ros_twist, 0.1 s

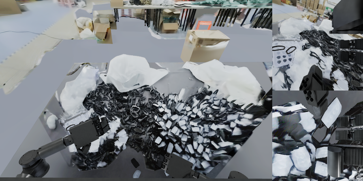R 266 -188 14, 16 -7 -98, -85 -51 -10, 33, tips -59 -69 135, -67 -110 133, -42 -126 130, -6 -90 63. L 413 221 182, 52 21 -83, 72 -63 29, 58, tips -58 78 132, -68 142 127, -45 167 130, -11 105 32. Base. Camera 56 -1 831, 71 0 -70, 0 -100 0

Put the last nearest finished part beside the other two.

right_twist: {linear: {x: 0.003, y: 0.005, z: -0.006}, angular: {x: 0.04, y: -0.01, z: -0.01}}
right_gripper: {position: 0.024}
right_thumb: {thumb_x: 0.000, thumb_y: 0.000, thumb_z: 0.000}
right_index: {index_x: 0.000, index_y: 0.000, index_z: 0.000}
right_middle: {middle_x: 0.045, middle_y: 0.120, middle_z: -0.107}
right_ring: {ring_x: 0.000, ring_y: 0.000, ring_z: 0.000}
left_twist: {linear: {x: 0.000, y: 0.000, z: 0.000}, angular: {x: 0.00, y: 0.00, z: 0.00}}
left_gripper: {position: 0.060}
left_thumb: {thumb_x: 0.000, thumb_y: 0.000, thumb_z: 0.000}
left_index: {index_x: 0.000, index_y: 0.000, index_z: 0.000}
left_middle: {middle_x: 0.000, middle_y: 0.000, middle_z: 0.000}
left_ring: {ring_x: 0.000, ring_y: 0.000, ring_z: 0.000}
cmd_vel: {linear: {x: 0.000, y: 0.000}, angular: {z: 0.00}}
